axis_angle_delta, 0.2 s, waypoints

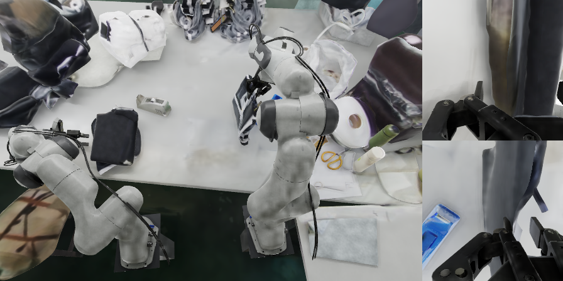R 558 -307 263, -24 34 -91, 8 94 33, 29. L 514 612 57, 7 -89 -44, 4 -44 90, 88. Camera -182 -46 1159, 49 -3 -87, -9 -100 -2

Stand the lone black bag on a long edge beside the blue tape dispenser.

right position: 0.1 -1.7 0.4; rotation: -0.70 0.01 0.71 1.4; gripper: 0.0
left rotation: -0.74 0.06 0.67 0.1
